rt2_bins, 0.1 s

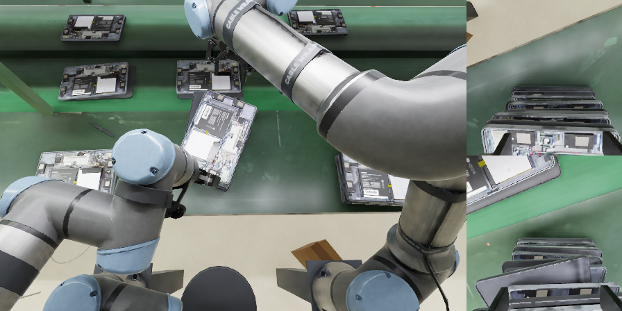R 596 -6 203, -26 10 -96, -32 -95 -2, 88. L 289 90 185, 26 -8 -96, 35 94 2, 88. Camera 78 -2 771, 41 -2 -91, -1 -100 1

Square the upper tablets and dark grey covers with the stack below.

0 129 130 125 128 128 130 0 127 128 125 128 128 128 0
